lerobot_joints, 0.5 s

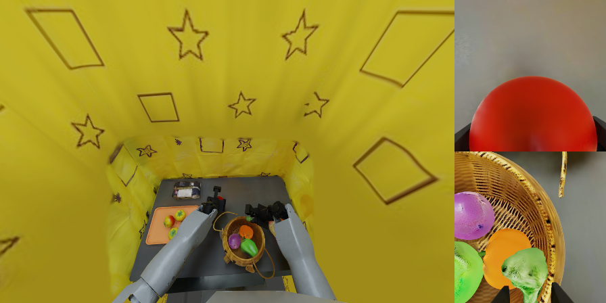R joints 13 -4 8 105 57 -18 81, 398 -78 203, 11 48 -87, 98 -21 1, 25. L joints 1 24 -33 -89 41 38 -20, 526 114 129, 56 -18 -81, -22 -97 6, 68. Torso joints -66. Base. Camera 158 61 985, 69 0 -73, 0 -100 0
{"right_j1.pos": 13.0, "right_j2.pos": -4.3, "right_j3.pos": 7.6, "right_j4.pos": 105.4, "right_j5.pos": 57.4, "right_j6.pos": -18.4, "right_j7.pos": 80.7, "right_grip.pos": 28, "left_j1.pos": 1.4, "left_j2.pos": 23.6, "left_j3.pos": -33.1, "left_j4.pos": -88.5, "left_j5.pos": 40.9, "left_j6.pos": 37.9, "left_j7.pos": -20.2, "left_grip.pos": 76, "t1.pos": -66.1, "forward.pos": 0.0, "left.pos": 0.0, "turn_left.pos": 0.0}

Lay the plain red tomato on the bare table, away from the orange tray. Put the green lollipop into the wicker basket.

{"right_j1.pos": 19.9, "right_j2.pos": -2.3, "right_j3.pos": 12.7, "right_j4.pos": 104.5, "right_j5.pos": 53.0, "right_j6.pos": -13.4, "right_j7.pos": 73.3, "right_grip.pos": 0, "left_j1.pos": 11.6, "left_j2.pos": 21.0, "left_j3.pos": -41.1, "left_j4.pos": -71.3, "left_j5.pos": 34.2, "left_j6.pos": 27.7, "left_j7.pos": -11.2, "left_grip.pos": 31, "t1.pos": -66.1, "forward.pos": 0.0, "left.pos": 0.0, "turn_left.pos": 0.0}
